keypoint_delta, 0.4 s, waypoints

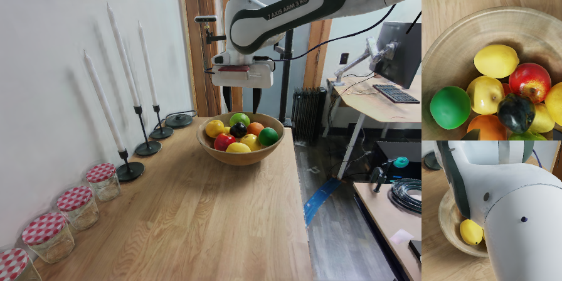R 83 319 746, 1 100 2, -90 0 44, 82. Camera 503, -5 51 86, 100 9 0

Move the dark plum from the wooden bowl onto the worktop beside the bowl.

R487546506500499499496499489
